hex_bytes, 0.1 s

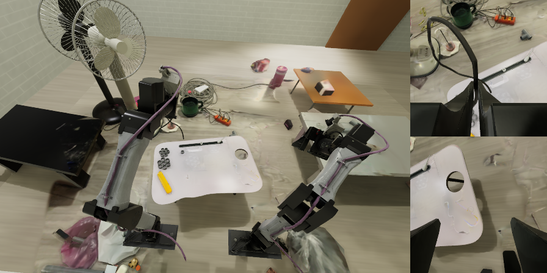R 451 579 436, -13 59 80, 92 37 -12, 87. L -112 436 519, 22 35 91, 95 12 -28, 5. Camera 1126, 2 77 64, 100 -3 0

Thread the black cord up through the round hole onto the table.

8008008008008008000008178AC8577AA82D7C6FFF
